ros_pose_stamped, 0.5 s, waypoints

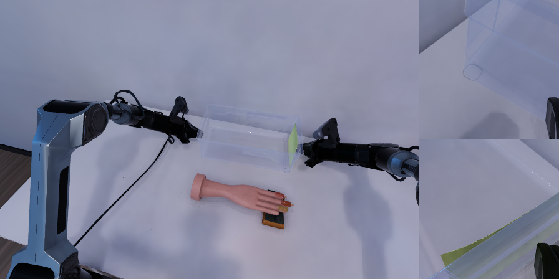R 531 -144 49, 36 76 -54, 87 -48 -11, 0. L 504 191 48, 38 -78 -50, -81 -54 23, 0. Camera 2 5 603, 65 19 -74, 28 -96 0
right_pose: {position: {x: 0.5307, y: -0.1437, z: 0.0488}, orientation: {x: -0.769, y: -0.423, z: -0.388, w: 0.282}}
right_gripper: {position: 0.0000}
left_pose: {position: {x: 0.5039, y: 0.1907, z: 0.0480}, orientation: {x: 0.790, y: -0.355, z: 0.384, w: 0.320}}
left_gripper: {position: 0.0000}

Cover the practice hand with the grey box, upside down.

right_pose: {position: {x: 0.4987, y: -0.1063, z: 0.0988}, orientation: {x: -0.757, y: -0.416, z: -0.372, w: 0.340}}
left_pose: {position: {x: 0.4775, y: 0.1568, z: 0.0930}, orientation: {x: 0.782, y: -0.347, z: 0.367, w: 0.366}}
left_gripper: {position: 0.0001}
